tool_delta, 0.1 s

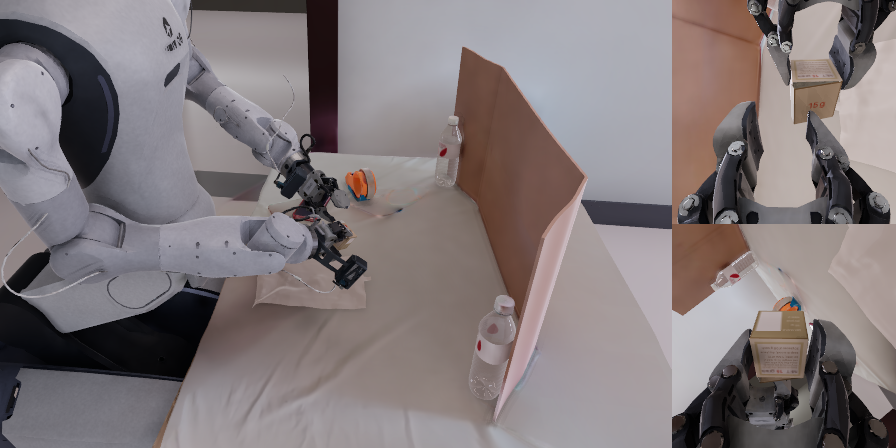R 15 677 903, 54 48 69, -61 79 -8, 45. L 6 637 949, 63 42 -65, -61 79 -8, 40. Camera 827, 0 57 82, 100 0 0

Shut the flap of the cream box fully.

R500500500500500500495 L501497506500500500499
